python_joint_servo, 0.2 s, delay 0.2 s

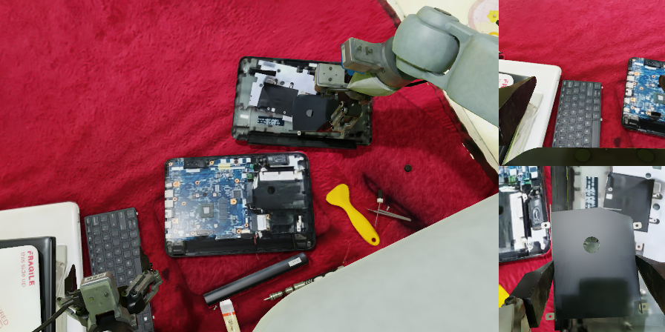R joints -49 44 -9 80 4 -26 -48, 408 -234 84, 16 40 -90, 89 -45 -4, 71. L joints 114 -74 -28 -122 -10 14 -2, 302 198 226, 80 -14 -58, -16 -99 1, 101. Camera 101 56 1192, 23 -11 -97, -43 -90 0
right.servo_j([-0.863, 0.773, -0.156, 1.398, 0.062, -0.451, -0.829])
right.gripper.move(0.071)
left.servo_j([1.998, -1.290, -0.492, -2.138, -0.171, 0.249, -0.033])
left.gripper.move(0.101)

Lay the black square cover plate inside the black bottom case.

right.servo_j([-0.780, 0.801, -0.166, 1.213, 0.057, -0.357, -0.895])
right.gripper.move(0.067)
